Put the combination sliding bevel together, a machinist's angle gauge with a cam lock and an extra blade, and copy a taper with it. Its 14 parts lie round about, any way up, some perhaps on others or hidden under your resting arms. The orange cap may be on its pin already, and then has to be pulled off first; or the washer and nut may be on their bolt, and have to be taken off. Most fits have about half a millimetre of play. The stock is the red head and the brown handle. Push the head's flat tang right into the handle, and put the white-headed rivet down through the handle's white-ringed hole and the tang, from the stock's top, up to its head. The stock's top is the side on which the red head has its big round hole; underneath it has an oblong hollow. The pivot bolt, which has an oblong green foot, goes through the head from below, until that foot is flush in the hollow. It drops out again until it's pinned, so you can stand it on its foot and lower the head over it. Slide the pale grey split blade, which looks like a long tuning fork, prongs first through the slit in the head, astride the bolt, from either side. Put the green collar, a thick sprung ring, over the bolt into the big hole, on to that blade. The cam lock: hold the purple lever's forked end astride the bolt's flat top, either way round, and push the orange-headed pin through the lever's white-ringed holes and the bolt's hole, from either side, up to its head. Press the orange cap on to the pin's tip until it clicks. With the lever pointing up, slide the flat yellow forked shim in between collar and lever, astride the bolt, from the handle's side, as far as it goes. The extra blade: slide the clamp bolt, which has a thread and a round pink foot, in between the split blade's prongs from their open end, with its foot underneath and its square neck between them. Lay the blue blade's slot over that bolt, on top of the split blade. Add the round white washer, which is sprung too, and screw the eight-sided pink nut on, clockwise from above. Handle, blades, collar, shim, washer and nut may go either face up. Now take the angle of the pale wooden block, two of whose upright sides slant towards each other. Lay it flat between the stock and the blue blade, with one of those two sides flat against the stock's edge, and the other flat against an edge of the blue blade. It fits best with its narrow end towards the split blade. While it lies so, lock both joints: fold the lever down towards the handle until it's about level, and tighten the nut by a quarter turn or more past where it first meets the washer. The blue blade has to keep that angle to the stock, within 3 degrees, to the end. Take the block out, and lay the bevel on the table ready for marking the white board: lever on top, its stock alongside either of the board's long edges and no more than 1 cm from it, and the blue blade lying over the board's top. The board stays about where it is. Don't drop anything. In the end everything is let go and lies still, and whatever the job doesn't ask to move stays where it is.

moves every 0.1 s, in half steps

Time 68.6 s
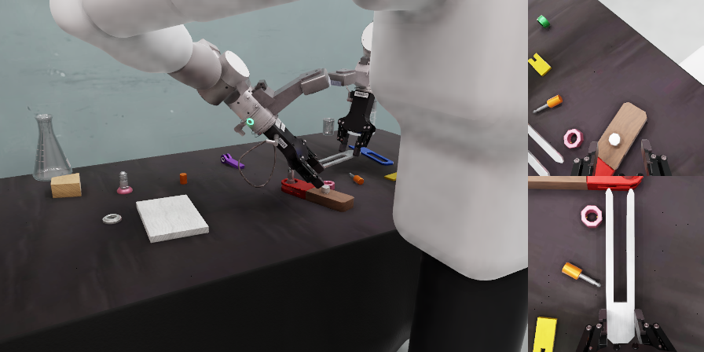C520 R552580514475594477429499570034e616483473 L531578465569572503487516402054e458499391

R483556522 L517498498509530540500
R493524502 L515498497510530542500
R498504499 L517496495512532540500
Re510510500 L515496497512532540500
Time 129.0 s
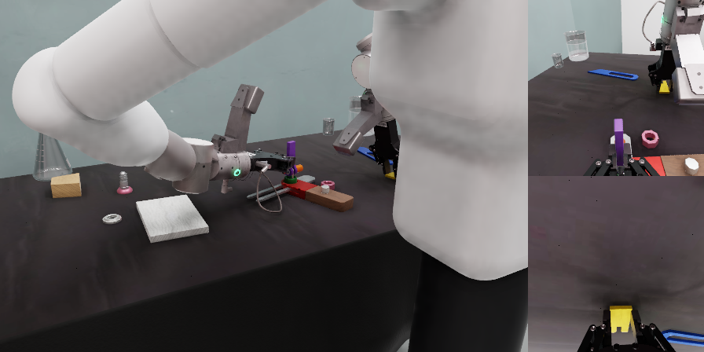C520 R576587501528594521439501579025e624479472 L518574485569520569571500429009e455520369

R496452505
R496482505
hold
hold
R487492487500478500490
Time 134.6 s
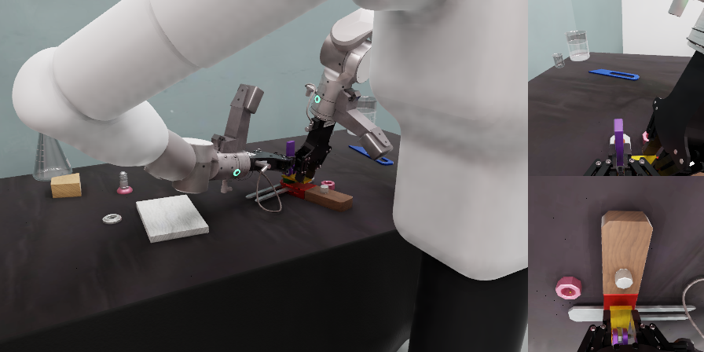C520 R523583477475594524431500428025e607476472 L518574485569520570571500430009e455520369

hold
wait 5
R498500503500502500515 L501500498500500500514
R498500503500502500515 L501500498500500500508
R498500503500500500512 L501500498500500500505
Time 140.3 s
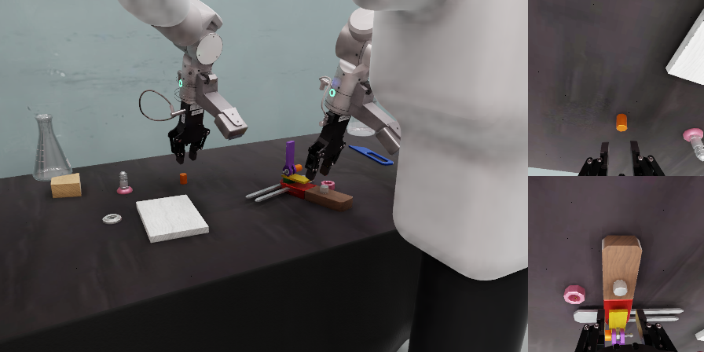C520 R529579471475594524430500428038e612473471 L459580493479595525428502431027e464485400

L493532502500506510500
L501516496
L501504498
hold
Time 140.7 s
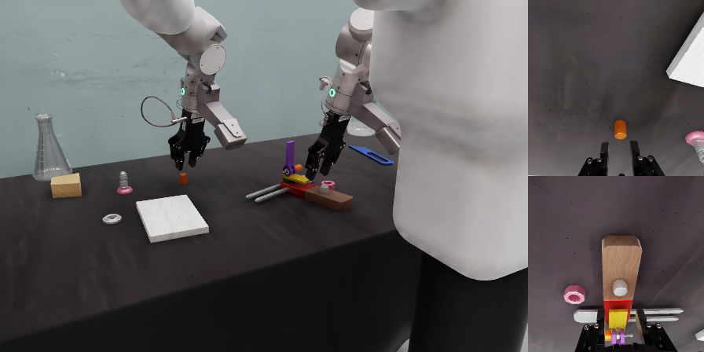C520 R529579471475594524430500428038e612473471 L459583493477594525426500432027e465487401

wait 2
L497514500
L496524502
L496528499
L498520499499502502500
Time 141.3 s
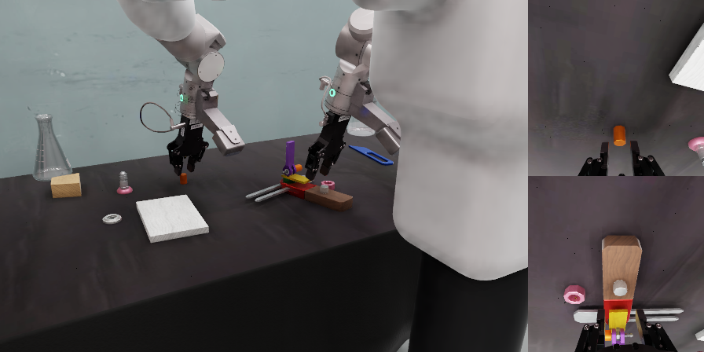C520 R529579471475594524430500428038e612473471 L458586493477594526427500432027e466489402

L498516499
L500516500
L500518500
L500518500
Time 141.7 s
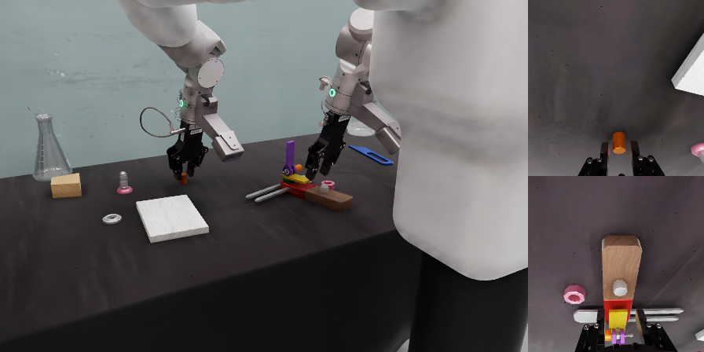C520 R529579471475594524430500428038e612473471 L457589493476594526426500433027e467490402

L500518500
L500512500
L500506500
hold
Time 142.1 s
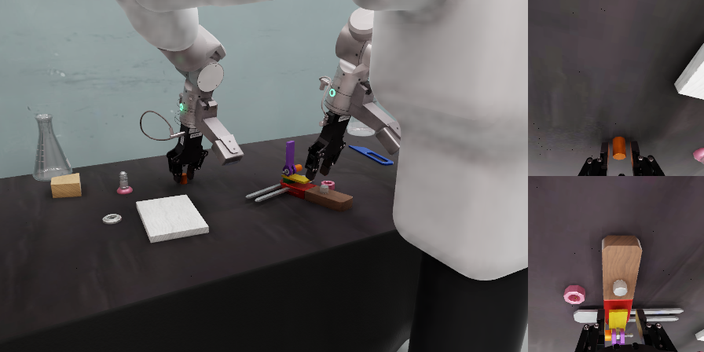C520 R529579471475594524430500428038e612473471 L457590494476594526426500433027e468492403

hold
L501504498
L501504498
hold
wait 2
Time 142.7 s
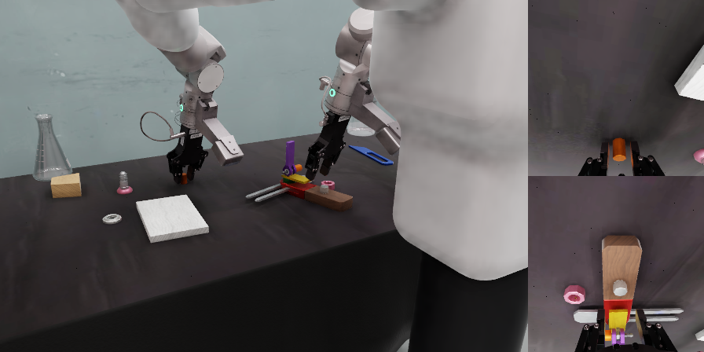C520 R529579471475594524430500428038e612473471 L457591493476594525426500433027e468492403

L500500500500500500472
L500500500500500500472
L500500500500500500484
L500500500500500500485
L500500500500500500485
hold
L500470500
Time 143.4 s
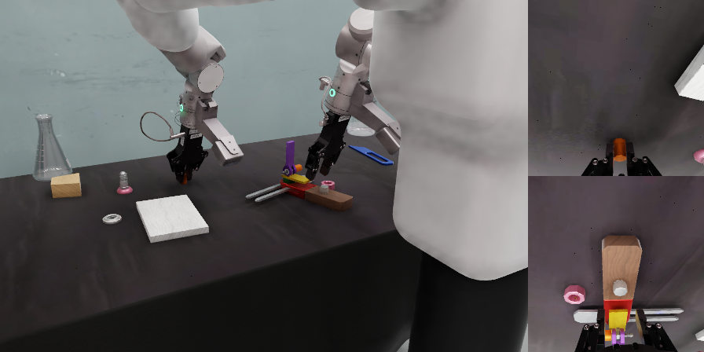C520 R529579471475594524430500428038e612473471 L458590493476594525426499433015e468491403

L500440500
L499450504
L498478506
hold
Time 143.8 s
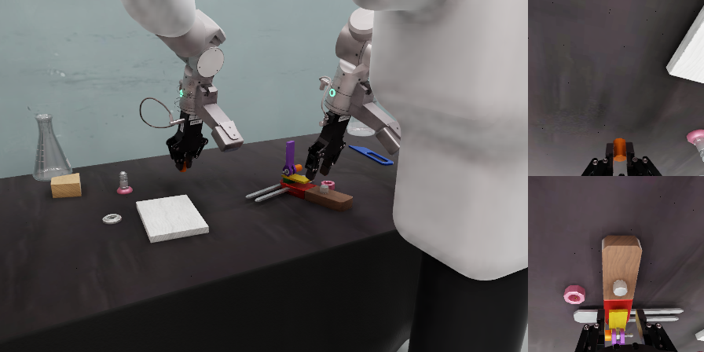C520 R529579471475594524430500428038e613473472 L458584494476594525426499433015e466488402

hold
hold
R519496518487520500489 L517496495499486482490
R537492537474540500489 L530494491499474463490
R536486554472548500493 L530494491500468459490
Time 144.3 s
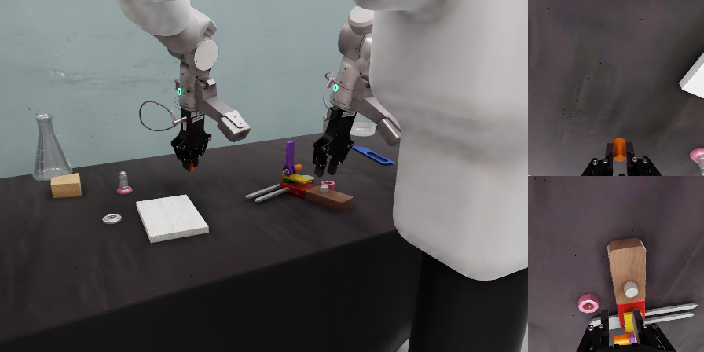C520 R534578474480597515418492443029e617473472 L463583492490597522435511425015e465489401

R531486551472548500500 L530498485500468459490
R522486546472548500500 L536500483500468459490
R516488544469548501500 L538500481500468459490
R507488539470546502500 L545500482500470459490
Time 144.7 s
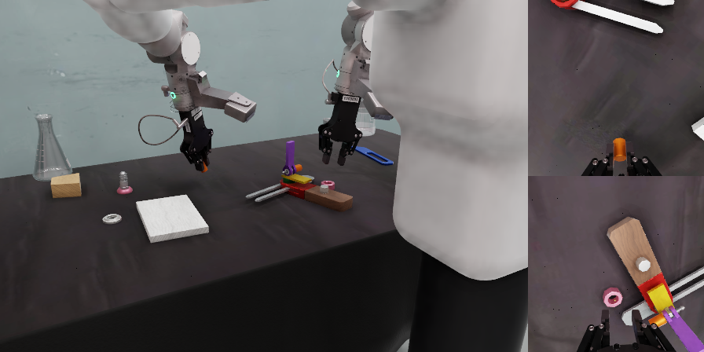C520 R538576481483598501405484473028e622475472 L470582490512597522457525413015e461492397

R503488538472546500500 L545502479498470458490
R492488532470546499500 L549502477498470458490
R485488532470548499500 L549500477500470459490
R476490524472548500500e483526505 L551500477500470459490
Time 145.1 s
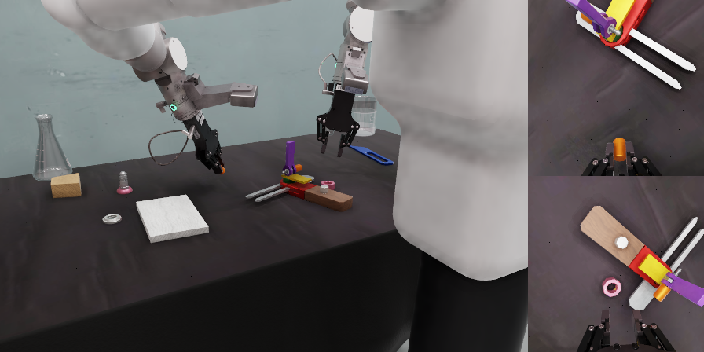C520 R537572488480597484403483515028e621478472 L481581486538588528491534406015e455497388

R472490519472546500500 L550500476498470458490
R464492510469546501500 L551502474498470458490
R458492508470546499500 L550502476498470458490
R450494501470546499500 L550502476498470458490
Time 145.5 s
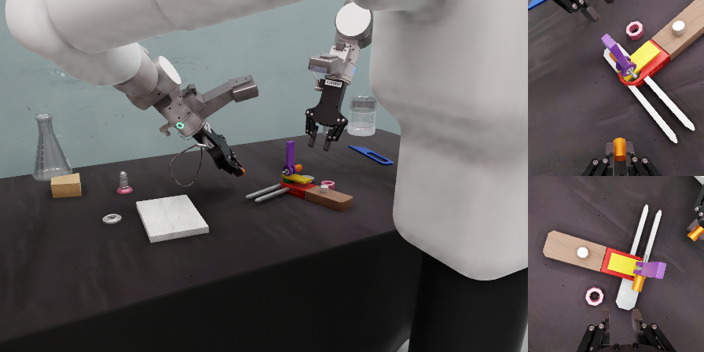C520 R531570490474592472412489547028e617482473 L491581482555575537519532407015e451502379

R444494496469546501500 L547502476500470459490
R452514490477534500500 L546502475498470458490e490546441
R462536487484522500500 L546502475498470458490e496546443
R479528488492510501500 L543502478498470458490
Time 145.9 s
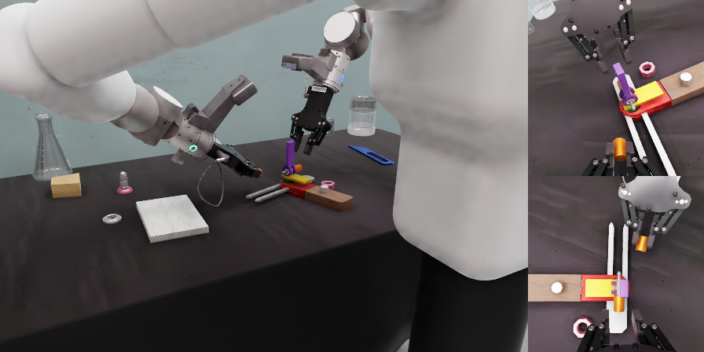C520 R521572488466587464427500569028e611488473 L501580478566554553551520416015e449511367

R494512495e488494498 L540504478498470458490
Re493484499 L536504480498470458490
L533504481498470458490
L520504485499484476490
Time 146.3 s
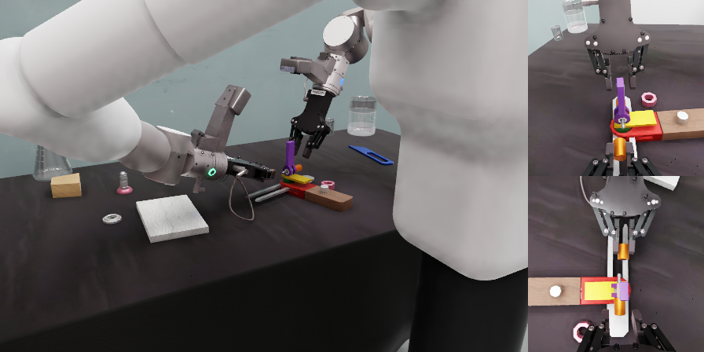C520 R521573488465586464428500570028e610487473 L507580475566535566570501429015e450517359

L509506489498496493490
hold
hold
hold
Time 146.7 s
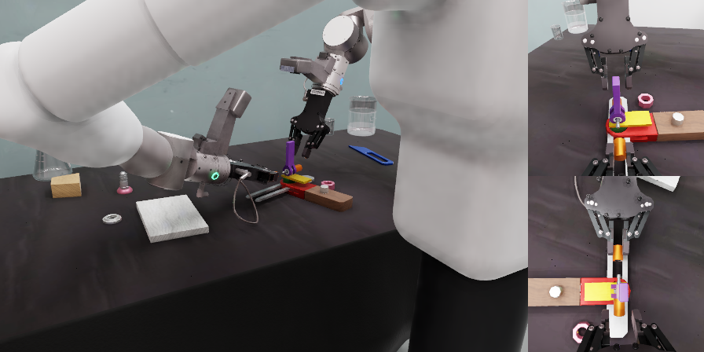C520 R520573488465586464428500570028e610487473 L508580475566534567571500430015e450518358

hold
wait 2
R497512500
R494522498
R497526495500500497500
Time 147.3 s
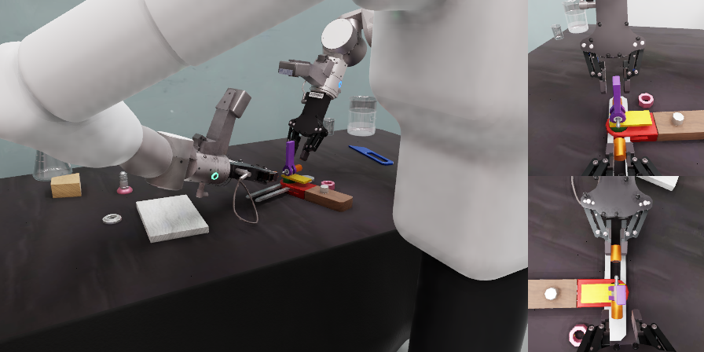C520 R519575488465586464428500570028e609488473 L508580475566534567571500430015e450518358

R501520496
R500514497
R500516497
R498518496
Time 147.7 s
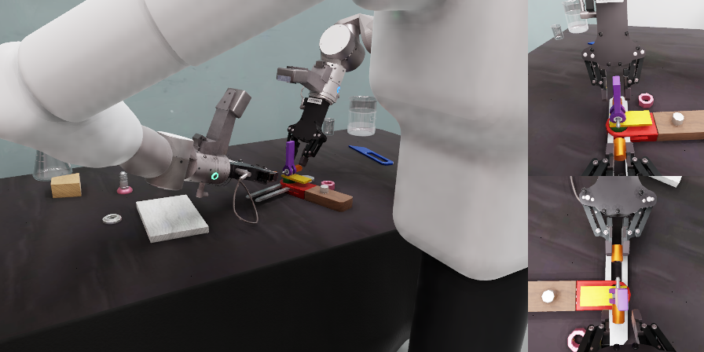C520 R519578487465587464428500570028e608489473 L508580475566534567571500430015e450518358

R498518496
R500516497
R501510498
R501506498e493494499
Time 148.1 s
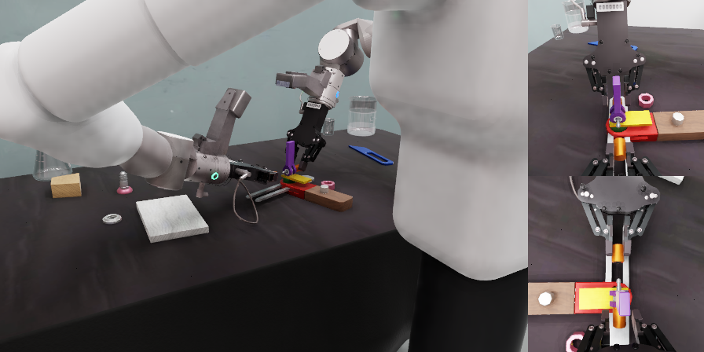C520 R518580487465587464428500570028e607490473 L508580475566534567571500430015e450518358

R501504498500500500472e493492499
R503500502501500498472
R502498501500500500484
R498498499500500500486
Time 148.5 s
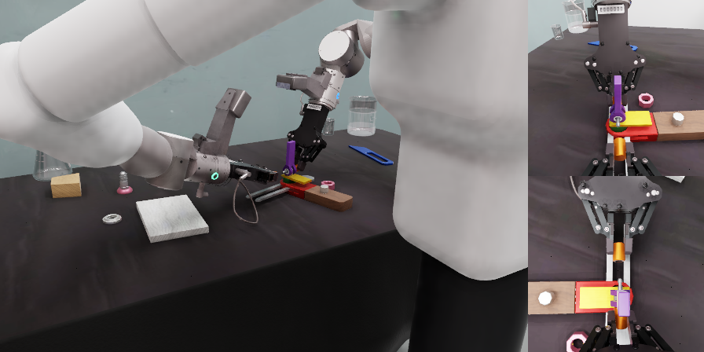C520 R519581487466587464428500570015e606489473 L508580475566534567571500430015e451518358

R498498499500500500486
R500498500500500500486
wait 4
L503502505
L507502511
L508502512
L508500512
L510500513
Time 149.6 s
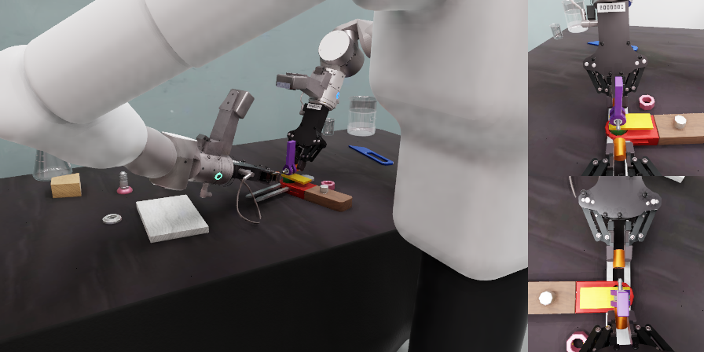C520 R519581487466587464428500570015e606489473 L510581476566534567571499430015e451519360

L508498512
L505496507
L501498506
L500498503
L500498503
L500496503
L500496503
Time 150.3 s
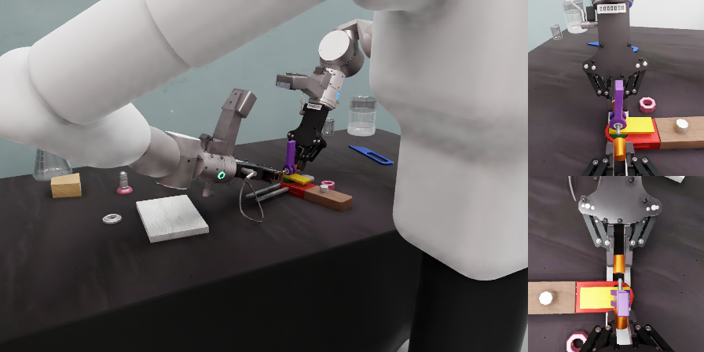C520 R519581487466587464428500570015e606489473 L510580478566534567571499430015e452520361

hold
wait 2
L502500504
L505498507
L508498509
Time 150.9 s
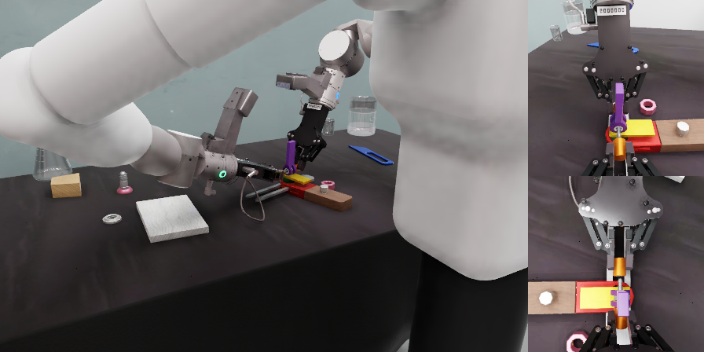C520 R519581487466587464428500570015e606489473 L511580478566534567571499430015e452520362

L510500510
L510500510
L507500511
L508500509
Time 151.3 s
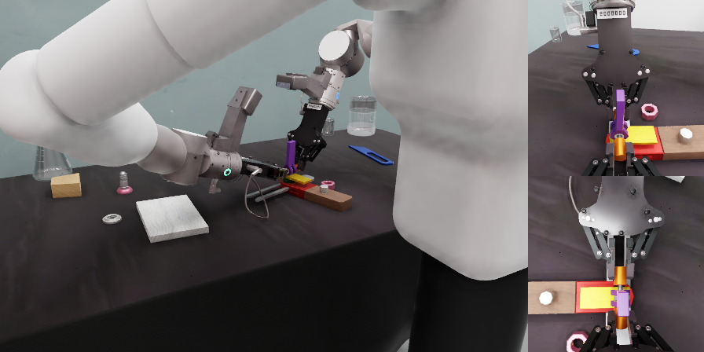C520 R519581487466587464428500570015e606489473 L513580480566534567571499430015e453520363

L508500509
L505500507
hold
hold
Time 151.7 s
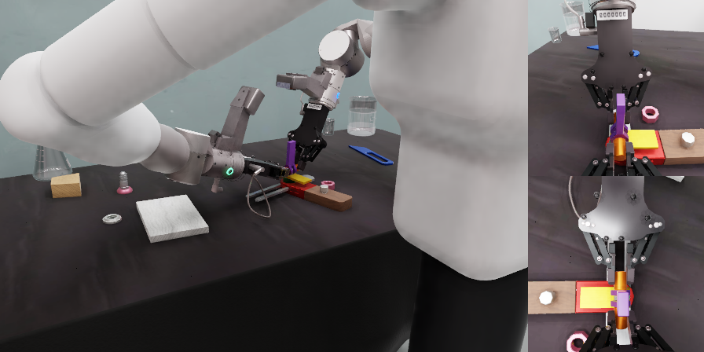C520 R519581487466587464428501570015e606489473 L514580482566534567571499430015e453521364

hold
R497498498 L502498501
R495496493 L504496501
R493494492 L506494502500502500490
R493494489 L506492502
R495494491 L506490502
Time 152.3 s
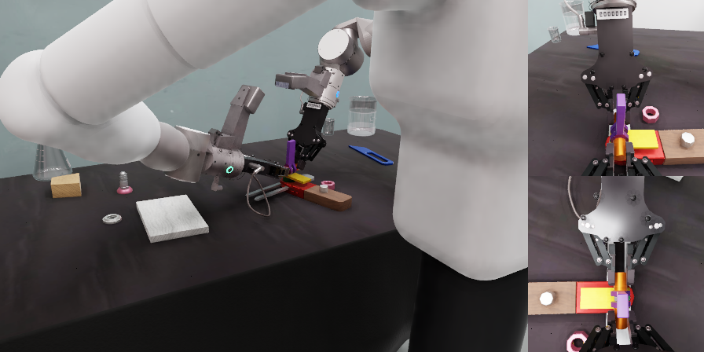C520 R519580487466587465429500570015e606489473 L514580482566535566571499430015e453520365

R495496491 L509490502502502497490
R497500495 L509492502
R500504500 L507494501
R500504500 L507494501
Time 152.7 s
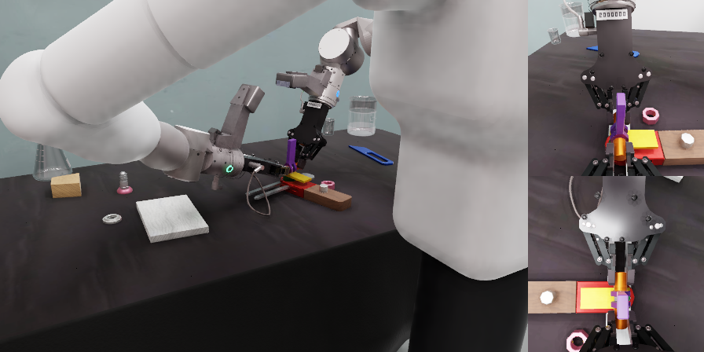C520 R519580487466587465428500570015e606489473 L514579482566534566571500429015e453520365

R500504497 L503498500
R500504497 L500504497500500500490
R500504497 L497506498
R500504497 L498504499
R500502497e496494499 L498504499
